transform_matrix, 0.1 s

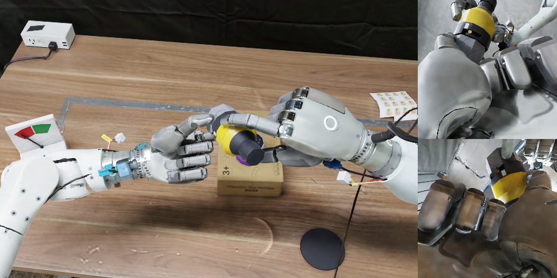R 414 42 348, 30 85 -43, -11 -41 -90, 54, tips -47 -135 234, -45 -201 235, -13 -144 130, 6 -146 130, 25 -150 123. L 438 69 336, -20 -63 75, 20 -78 -60, 48, tips -40 135 237, -40 193 237, -12 143 138, 9 144 134, 28 149 125. Camera 25 52 849, 60 6 -80, 9 -100 0
right matrix: 0.946 -0.111 0.305 0.414 -0.323 -0.414 0.851 0.042 0.031 -0.903 -0.428 0.348; gripper: 0.054; thumb: -0.047 -0.135 0.234; index: -0.045 -0.201 0.235; middle: -0.013 -0.144 0.130; ring: 0.006 -0.146 0.130; little: 0.025 -0.150 0.123
left matrix: -0.959 0.198 -0.203 0.438 -0.028 -0.778 -0.627 0.069 -0.283 -0.596 0.752 0.336; gripper: 0.048; thumb: -0.040 0.135 0.237; index: -0.040 0.193 0.237; middle: -0.012 0.143 0.138; ring: 0.009 0.144 0.134; little: 0.028 0.149 0.125

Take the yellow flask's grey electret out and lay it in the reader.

right matrix: 0.956 -0.012 0.294 0.415 -0.253 -0.540 0.803 0.042 0.149 -0.842 -0.519 0.350; gripper: 0.011; thumb: -0.047 -0.134 0.234; index: -0.045 -0.200 0.235
left gripper: 0.000
